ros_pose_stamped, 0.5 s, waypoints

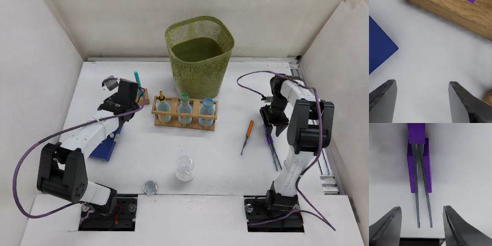R 295 -345 51, -16 -2 -99, 12 -99 0, 34. L 366 265 133, 67 36 -65, 58 -80 16, 40. Camera -167 14 940, 50 1 -87, 0 -100 -1
right_pose: {position: {x: 0.2946, y: -0.3454, z: 0.0508}, orientation: {x: 0.995, y: 0.058, z: -0.083, w: 0.004}}
right_gripper: {position: 0.0340}
left_pose: {position: {x: 0.3655, y: 0.2652, z: 0.1331}, orientation: {x: -0.852, y: -0.314, z: -0.415, w: 0.058}}
left_gripper: {position: 0.0395}

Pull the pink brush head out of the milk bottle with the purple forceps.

right_pose: {position: {x: 0.2846, y: -0.3447, z: 0.0309}, orientation: {x: 0.984, y: 0.056, z: -0.169, w: 0.011}}
right_gripper: {position: 0.0336}
left_pose: {position: {x: 0.3036, y: 0.3160, z: 0.1066}, orientation: {x: -0.798, y: -0.523, z: -0.264, w: 0.138}}
left_gripper: {position: 0.0399}
